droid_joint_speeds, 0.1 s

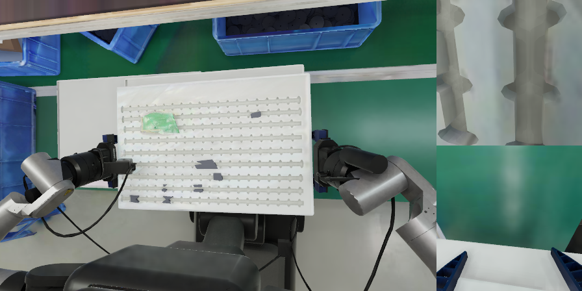R joints -1 -87 23 -123 -83 47 26, 263 -279 159, 14 32 -94, -99 -2 -16, 102. L joints 2 87 -20 -130 -112 -57 -42, 256 298 160, 15 -19 -97, -99 -2 -15, 102. Camera 300 -198 995, -1 22 -98, 0 -98 -22

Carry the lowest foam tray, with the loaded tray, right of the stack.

[0.18, 0.01, -0.22, 0.15, -0.16, 0.08, -0.28, 0.00, -0.13, -0.28, -0.02, -0.10, -0.19, -0.28, -0.15, 0.00]
